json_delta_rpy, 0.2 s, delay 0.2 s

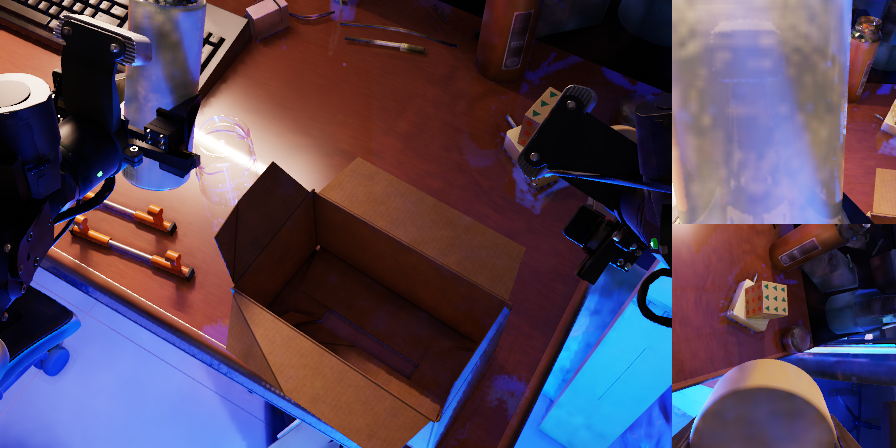R 404 -217 295, 76 -2 -65, 55 -51 66, 60. L 485 186 288, 85 -41 -32, -42 -91 4, 65. Camera -5 6 874, 52 3 -86, 2 -100 -2

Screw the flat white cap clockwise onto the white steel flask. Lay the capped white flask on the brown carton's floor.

{"right": {"position": {"x": -12.1, "y": 12.5, "z": 7.7}, "rotation": {"roll": -3.8, "pitch": -2.3, "yaw": 7.0}, "grip": 0.23}, "left": {"position": {"x": -7.4, "y": -20.0, "z": 1.8}, "rotation": {"roll": 4.5, "pitch": -4.1, "yaw": -5.1}, "grip": 0.27}}
